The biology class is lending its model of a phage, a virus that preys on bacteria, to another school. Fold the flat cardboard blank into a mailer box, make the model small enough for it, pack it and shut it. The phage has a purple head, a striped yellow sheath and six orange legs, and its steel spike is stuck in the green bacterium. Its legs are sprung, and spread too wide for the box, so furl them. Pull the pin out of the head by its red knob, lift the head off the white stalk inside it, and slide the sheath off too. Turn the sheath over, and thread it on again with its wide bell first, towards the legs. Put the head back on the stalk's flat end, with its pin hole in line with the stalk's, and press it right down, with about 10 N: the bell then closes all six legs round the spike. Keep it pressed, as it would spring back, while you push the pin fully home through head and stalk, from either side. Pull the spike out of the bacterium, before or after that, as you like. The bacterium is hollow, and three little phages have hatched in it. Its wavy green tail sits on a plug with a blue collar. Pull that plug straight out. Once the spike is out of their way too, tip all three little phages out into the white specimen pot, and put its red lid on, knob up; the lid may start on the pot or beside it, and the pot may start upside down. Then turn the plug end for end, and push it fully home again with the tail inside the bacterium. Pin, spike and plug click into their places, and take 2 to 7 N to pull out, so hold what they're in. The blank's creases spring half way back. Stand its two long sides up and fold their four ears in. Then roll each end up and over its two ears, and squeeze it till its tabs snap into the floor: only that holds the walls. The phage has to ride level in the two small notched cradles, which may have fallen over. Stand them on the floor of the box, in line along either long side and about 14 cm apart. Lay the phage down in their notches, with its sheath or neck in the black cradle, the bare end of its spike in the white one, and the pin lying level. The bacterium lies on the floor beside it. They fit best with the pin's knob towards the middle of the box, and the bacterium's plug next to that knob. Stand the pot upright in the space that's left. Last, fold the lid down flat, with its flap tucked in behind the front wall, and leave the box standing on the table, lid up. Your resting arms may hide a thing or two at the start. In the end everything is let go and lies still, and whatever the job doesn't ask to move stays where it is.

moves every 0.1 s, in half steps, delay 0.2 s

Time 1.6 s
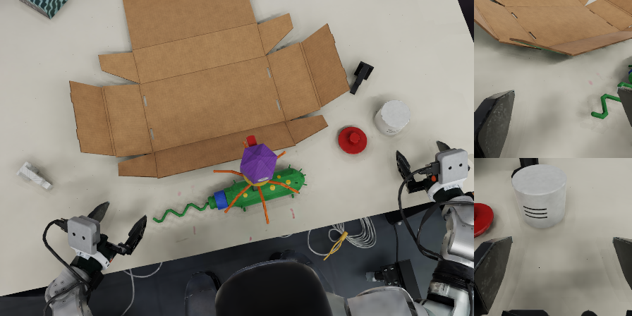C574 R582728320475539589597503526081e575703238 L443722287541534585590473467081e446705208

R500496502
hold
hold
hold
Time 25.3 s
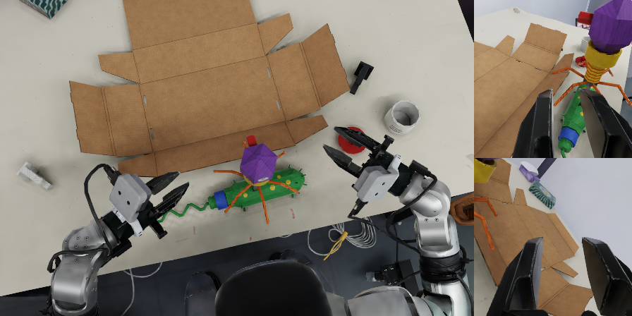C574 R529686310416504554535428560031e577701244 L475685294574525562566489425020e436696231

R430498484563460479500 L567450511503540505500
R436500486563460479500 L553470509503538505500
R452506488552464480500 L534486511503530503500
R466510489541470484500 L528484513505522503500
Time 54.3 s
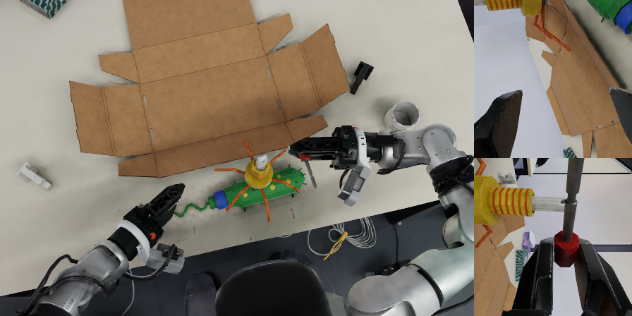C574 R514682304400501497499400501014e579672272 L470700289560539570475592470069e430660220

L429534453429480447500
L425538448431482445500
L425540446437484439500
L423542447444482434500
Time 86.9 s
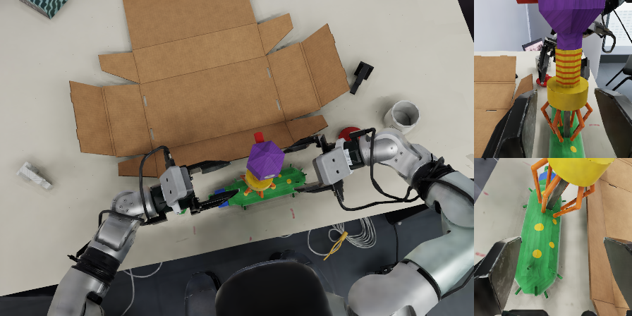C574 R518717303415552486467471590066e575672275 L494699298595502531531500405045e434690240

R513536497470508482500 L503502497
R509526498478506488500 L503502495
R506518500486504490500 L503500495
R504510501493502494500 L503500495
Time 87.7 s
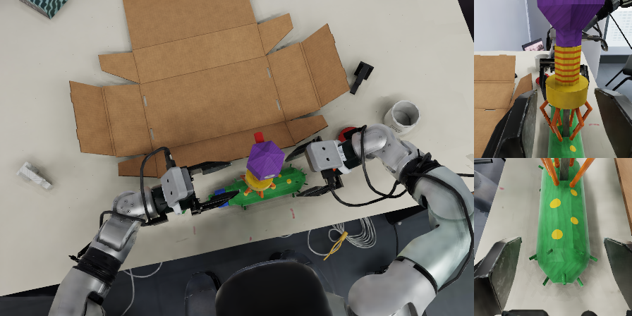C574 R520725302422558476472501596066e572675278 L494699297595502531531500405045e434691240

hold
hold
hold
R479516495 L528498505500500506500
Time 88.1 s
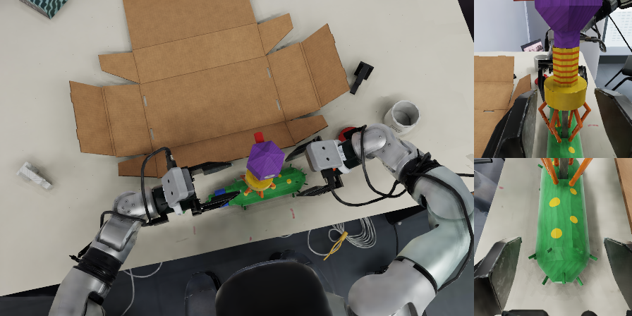C574 R520726302422558476472501596066e572675278 L494699297595501531531500405045e435691240

R455530489500502500500 L555496510503500511500
R450534485 L565500512503502511500
R460532486 L557506512500500506500
R474524489 L538506512
R482518491 L527504509
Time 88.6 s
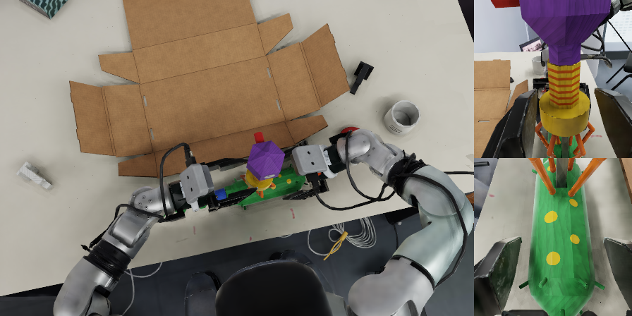C574 R513730301421557477473501596066e570677280 L503698299595504530530502405045e436691243

R493512494500500498460 L513502505501500502460
R497508495500500498460 L508500502501502502460
R501504496500500498460 L501498502501500502469
R501504496500500498460 L501498502500500502475
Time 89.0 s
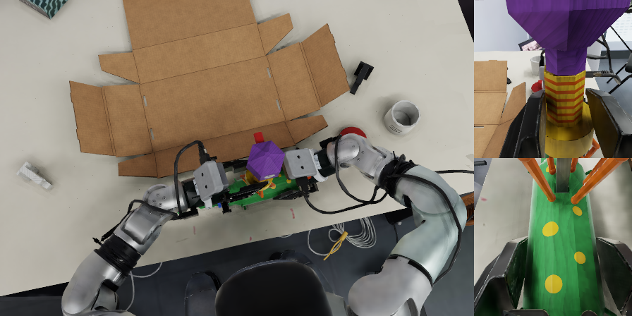C574 R510732300421558477473501596052e568679280 L507699300595505531531502405028e438693246

R501504496500498498460 L501498502500500500475
R501504496500498498460 L502500500502502500475
R501506496 L502492500
R501508496 L502486500
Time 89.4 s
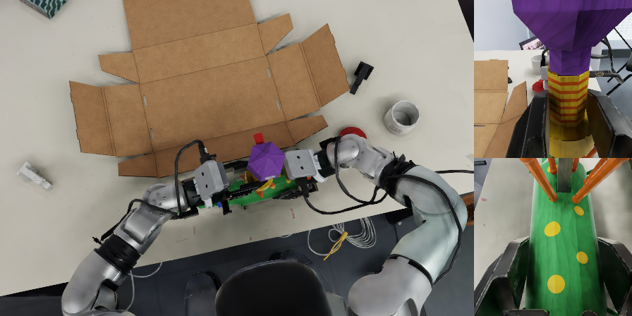C574 R510732300421558478473501596050e568679280 L507699300595506531531502405026e438692246

R500510498 L504480501
R500512498 L502474500
R501512496 L504460501
R501510496 L504446501
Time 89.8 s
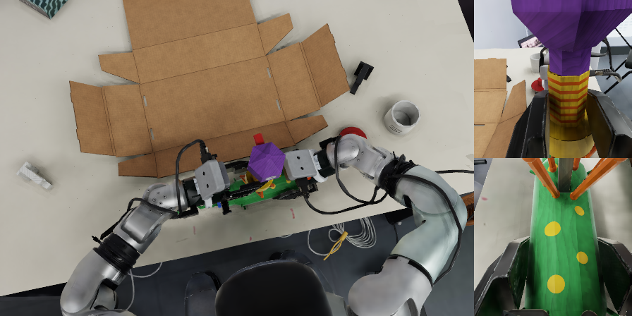C574 R510732300422558477472501596050e568679280 L507699300595508530530502405026e438691246

R503512497 L506432500504500493490
R505512497 L508424500507502489490
R509512498497502495490 L509422498511502488490
R509512498497502495490 L506452500506502493490
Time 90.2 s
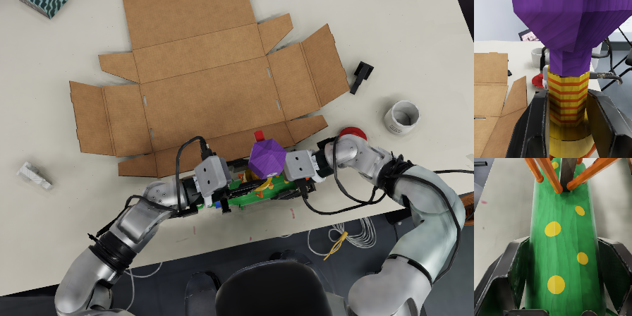C574 R509731300421556477471499596050e568679280 L507696300594512531531500405026e437689247

R509510498497502495490 L504458499506500493490
R509510498497502495490 L501466502503500495490
R509508498497502495490 L502464500503500495490
R509506498497502495490 L500468502
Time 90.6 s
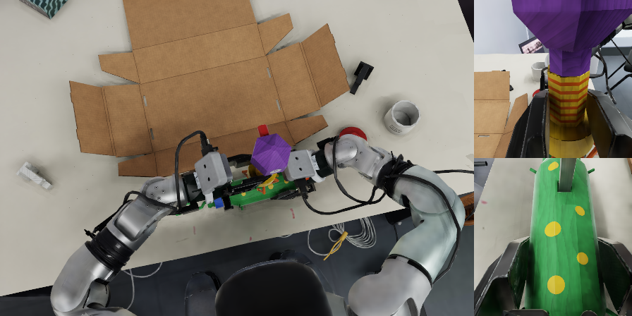C574 R509732300421556477471499596050e568679280 L508689300595509530530502405026e436686248

R509506498497502495490 L500468502
R509504498 L500468502
R509504498 L500474502
R508504500 L500480502
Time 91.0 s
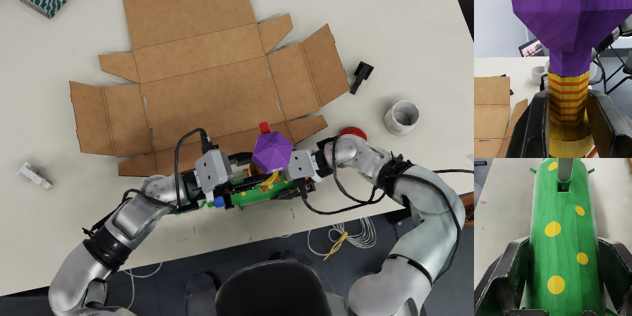C574 R509732300421557477472500596050e568679281 L508686300595509530530502405026e436685249

R508504500 L500484502
R508504500 L500484502
R509504498 L500484502503500495490
R509504498 L497484503503500495490
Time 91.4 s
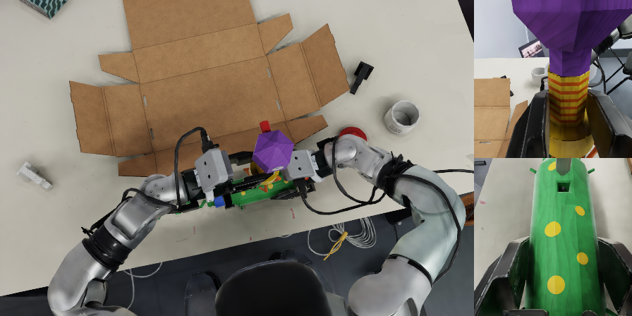C574 R509732300421557477472500596050e568679280 L508685299595509530530502405026e436684249

R509504498 L498486501
R508504500 L497490503
R508504500 L500496502
R509504498
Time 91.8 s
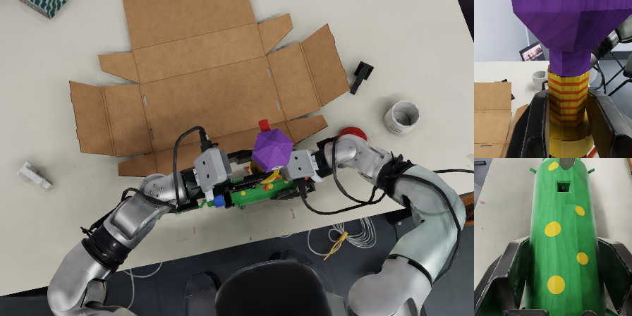C574 R509732300421557477472500596050e568679280 L508683300595507530530502405026e436684249

R509504498
R509504498
R508504500 L469496498495470495490
R508504500 L439494495489440487490
R508504500 L412494490486424482490
R509504498 L406488487489424477490
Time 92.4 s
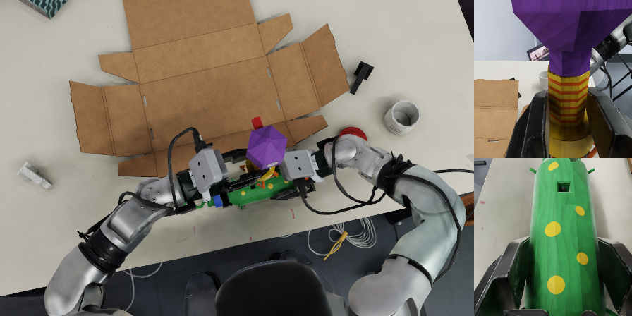C574 R509732300421557477472500596050e568679280 L504684301591506542542500409026e434683245

R509504498 L390488493491424477490
R509504498 L380494494491424477490
R508504500 L371500496493424480490
R508504500 L369502496492426482490
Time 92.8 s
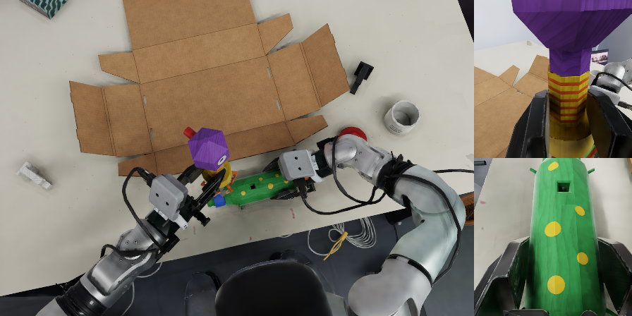C574 R509732300421557477472500596050e568679280 L484685299560505580579486441026e429679227

R508504500 L369506496492428482490e504468462
R509504498 L369512498492428482490e504482474
R509504498 L367510497494428482490
R509504498 L365512497491426485490
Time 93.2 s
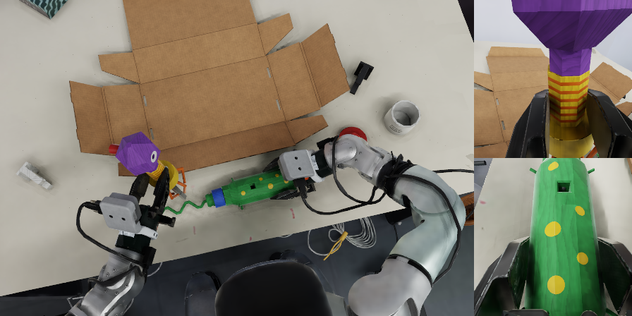C574 R509732300421557477472500596050e568679280 L459688298518507598595473485026e428670217

R508504500 L360528489486422484490
R508504500 L365532486484420482490
R509504498 L377532481482418481490
R509504498 L386534477480418482490
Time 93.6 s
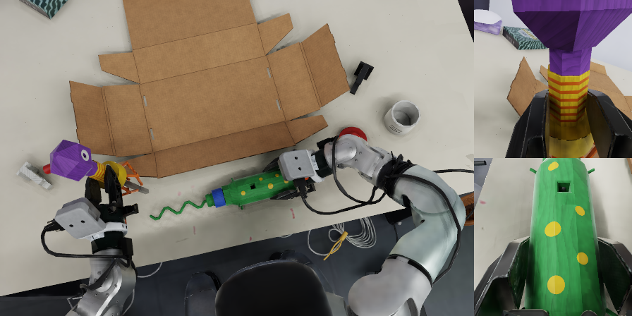C574 R509732300421557477472500596050e568679280 L435690297472513595588463530026e429672216

R509504498 L414534474500428494490e512584526
R508504500 L435536473517438504490e525604525
R508504500 L452518471538442520490
R508504500 L458496471551442527490
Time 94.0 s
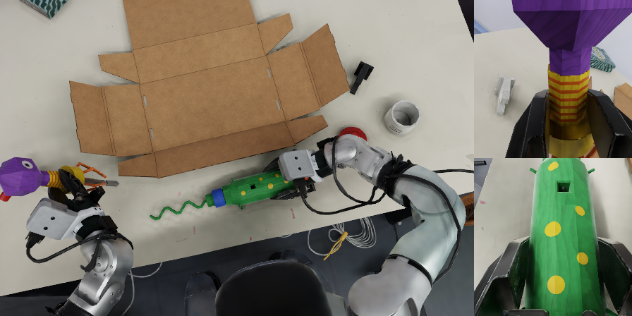C574 R509732300421557477472500596050e568679280 L417696294434522572558453567026e430683221

R508504500 L465490466554438522490
R509504498 L470488463552436515490
R509504498 L472488458546434506490e579566555
R509504498 L473490454542432496490e581550562
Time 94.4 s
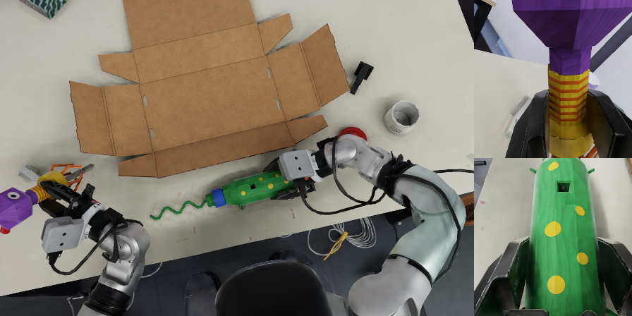C574 R509732300421557477472500596050e568679280 L410699289410501544533435568026e440702228

R508504500 L470490449536430487490
R508504500 L468484448534432482490
R508504500 L475498452529440468490
R509504498 L477504453527444459490
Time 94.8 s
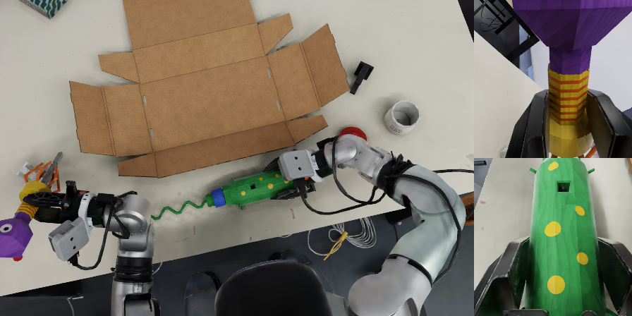C574 R509732300421557477472500596050e568679280 L405699281400505503497415553026e453709240

R509504498 L478508455520452447490
R509504498 L478508455517460442490
R508504500 L481518462511476433490
R508504500 L480518466511486431490
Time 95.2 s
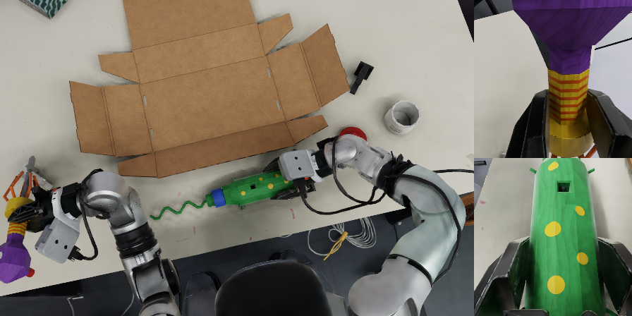C574 R509732300421557477472500596050e568679280 L402703274412540474453416527026e460705254

R508504500 L480526472508502428490
R509504498 L483532477507514425490
R509504498 L485534486506530429490
R509504498 L485536494507540434490
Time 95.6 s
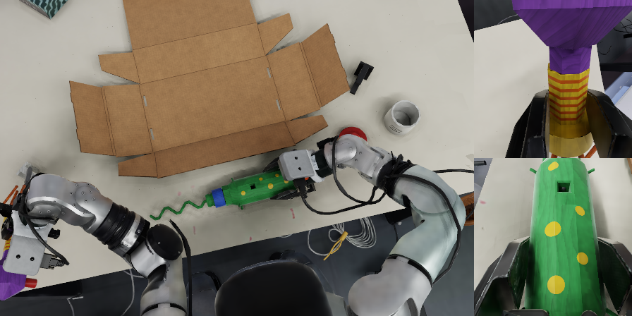C574 R509732300421557477472500596050e568679280 L400709269445579474417446512026e460694264

R508504500 L489544501506554437490
R508504500 L492544506507560440490
R508504500 L491552504505554456490
R509504498 L496564509502548468490
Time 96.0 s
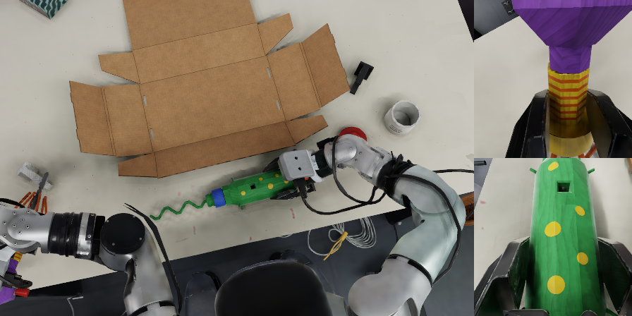C574 R509732300421557477472500596050e568679280 L399718268483598493404485526026e450682265

R509504498 L495562505497532487490
R509504498 L491552502496518499490
R508504500 L490528498492510506490e494502492
R508504500 L486510490492506508490e495492497
